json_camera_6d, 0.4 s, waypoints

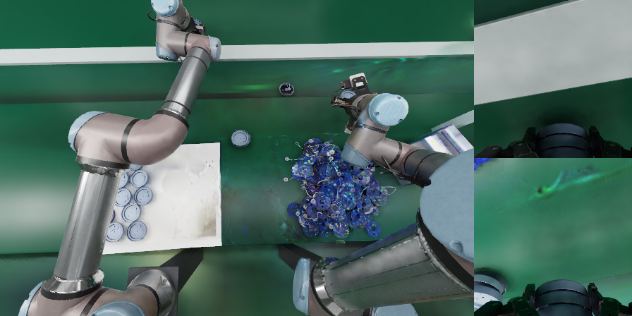R 419 -209 756, 18 -31 93, -95 -30 8, 63. L -194 -573 891, 10 -31 95, -98 -19 4, 63. Camera 723, 1 -29 -96
{"right": {"position": [0.419, -0.209, 0.756], "rotation": [-0.259, 0.900, 0.352, -0.949, -0.304, 0.080], "gripper": 0.063}, "left": {"position": [-0.194, -0.573, 0.891], "rotation": [-0.166, 0.932, 0.322, -0.981, -0.190, 0.045], "gripper": 0.063}}

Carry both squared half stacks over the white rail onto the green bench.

{"right": {"position": [0.419, -0.209, 0.755], "rotation": [-0.258, 0.899, 0.353, -0.949, -0.304, 0.080], "gripper": 0.060}, "left": {"position": [-0.197, -0.572, 0.896], "rotation": [-0.166, 0.934, 0.317, -0.981, -0.189, 0.045], "gripper": 0.060}}
